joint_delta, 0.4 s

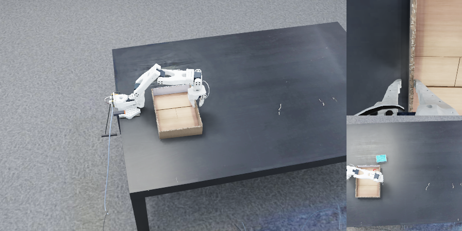R joints 13 40 -36 87 15, 259 -58 38, 3 0 -100, -100 1 -3, 17. Camera 8 -932 1066, 11 63 -77, 99 -17 0

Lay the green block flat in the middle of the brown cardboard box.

R503451599461503515
